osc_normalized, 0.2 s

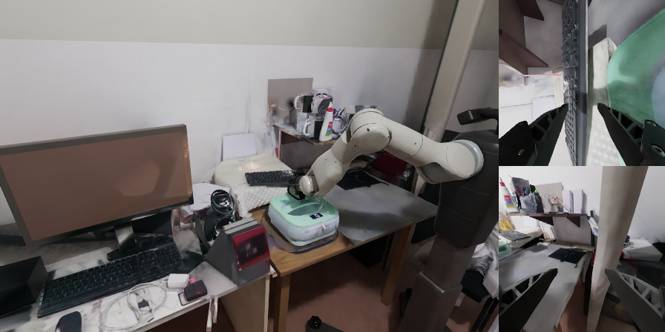R 250 -408 258, 90 35 -26, 36 -93 1, 82. L 487 449 169, 88 -18 -44, -43 9 -90, 51. Camera -473 1065 744, 85 -34 -40, -37 -93 0

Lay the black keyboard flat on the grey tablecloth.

[0.000, 0.000, 0.000, 0.000, 0.000, 0.000, -1.00, 0.104, -0.021, -0.026, 0.000, 0.000, 0.000, -0.21]
